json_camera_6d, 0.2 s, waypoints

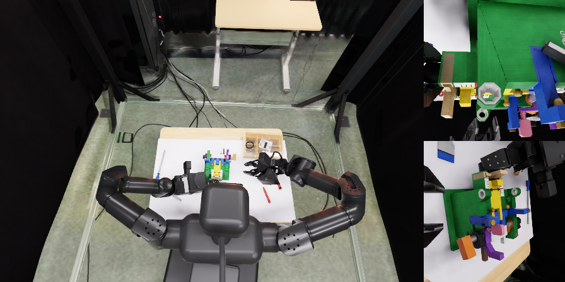R 188 151 1288, -81 10 58, 23 -86 46, 36. L 20 235 1302, 87 3 49, 46 -38 -80, 25. Camera 1337, 1 -46 -89
{"right": {"position": [0.188, 0.151, 1.288], "rotation": [-0.548, -0.502, -0.669, 0.227, -0.859, 0.459], "gripper": 0.036}, "left": {"position": [0.020, 0.235, 1.302], "rotation": [-0.165, -0.925, 0.344, 0.458, -0.380, -0.803], "gripper": 0.025}}

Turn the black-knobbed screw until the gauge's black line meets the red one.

{"right": {"position": [0.188, 0.151, 1.288], "rotation": [-0.548, -0.501, -0.670, 0.227, -0.860, 0.457], "gripper": 0.036}, "left": {"position": [0.020, 0.234, 1.300], "rotation": [-0.143, -0.939, 0.311, 0.598, -0.333, -0.729], "gripper": 0.000}}
